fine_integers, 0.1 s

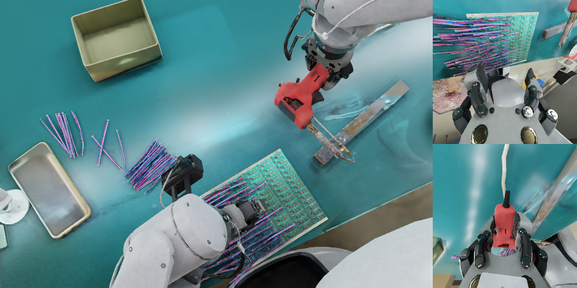R 421 -201 66, -2 -7 -100, -91 -41 4, 39. L 231 74 113, 3 -42 -91, 8 -90 42, 78. Camera 175 149 850, 25 -12 -96, -44 -90 0
42088,-20132,6575,25840,-16718,343,3876,23134,7395,11290,27009,1215,153,7848

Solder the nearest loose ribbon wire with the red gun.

42930,-20550,4986,25759,-16146,-290,0,23497,7897,11597,27031,1183,181,7993
